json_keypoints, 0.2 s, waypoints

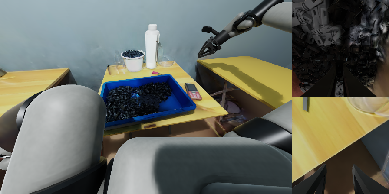R 608 -276 628, 22 52 -82, 92 -40 0, 37. L 192 531 85, 7 2 -100, -28 96 0, 9. Base. Camera 63 60 806, 70 0 -71, 0 -100 0
{"right": {"points": [581.2, -338.8, 727.0, 582.1, -264.8, 628.4, 634.0, -287.4, 628.2]}, "left": {"points": [184.5, 529.1, 204.3, 188.3, 544.9, 84.5, 196.5, 517.2, 84.6]}, "base": [0.0, 0.0, 0.000]}

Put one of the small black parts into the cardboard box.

{"right": {"points": [580.6, -338.1, 726.1, 580.5, -263.5, 627.8, 633.8, -286.6, 627.3]}, "left": {"points": [186.8, 531.0, 205.9, 187.0, 555.2, 86.1, 200.0, 510.4, 86.1]}, "base": [0.0, 0.0, 0.001]}
